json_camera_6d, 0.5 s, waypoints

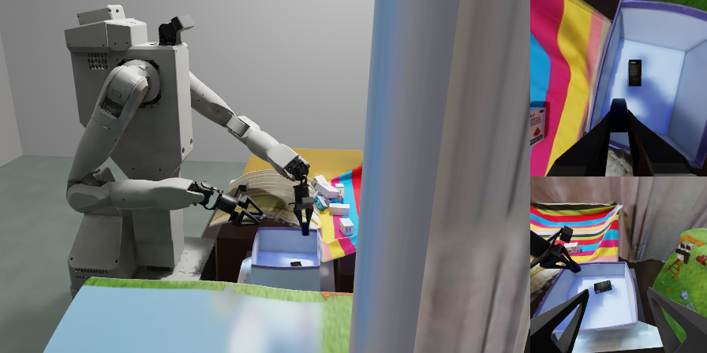R -25 143 1660, 92 40 2, -13 34 -93, 89. L 154 188 1848, 9 99 -10, -99 7 -15, 23. Camera 866, 0 -94 -34
{"right": {"position": [-0.025, 0.143, 1.660], "rotation": [0.382, -0.852, -0.359, -0.125, 0.337, -0.933], "gripper": 0.089}, "left": {"position": [0.154, 0.188, 1.848], "rotation": [0.138, -0.111, -0.984, -0.987, 0.072, -0.146], "gripper": 0.023}}

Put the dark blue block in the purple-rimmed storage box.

{"right": {"position": [-0.025, 0.143, 1.660], "rotation": [0.382, -0.852, -0.359, -0.125, 0.337, -0.933], "gripper": 0.089}, "left": {"position": [0.063, 0.282, 1.810], "rotation": [0.601, -0.015, -0.799, -0.785, 0.173, -0.594], "gripper": 0.017}}
